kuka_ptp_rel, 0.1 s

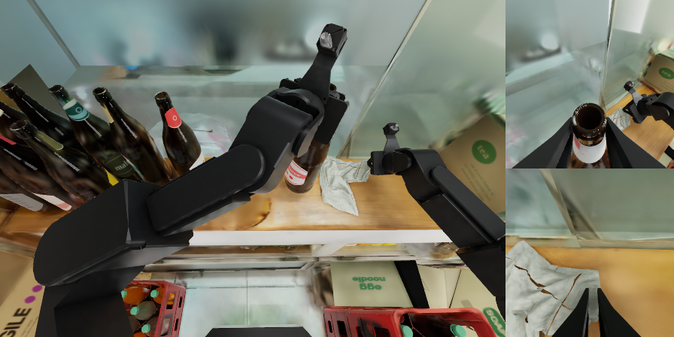R joints -87 45 82 -69 -84 -22 60, 761 -347 63, 58 1 -82, 3 -100 1, 8. L joints 101 -9 -66 80 79 33 -51, 691 -93 349, 75 -58 -32, -61 -79 1, 32. Torso joints 60. Base. Camera 387 41 571, 57 -2 -82, -1 -100 1

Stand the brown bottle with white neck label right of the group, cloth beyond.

R: PTP_REL {A1 0.23, A2 0.45, A3 0.00, A4 0.82, A5 -0.02, A6 0.75, A7 -0.32}
R: GRIP(0.0)
L: PTP_REL {A1 0.00, A2 1.93, A3 -0.01, A4 -2.51, A5 0.00, A6 -1.06, A7 0.40}
L: GRIP(0.0)
SET_base({forward 0.0, left 0.0, turn_left 0.06})
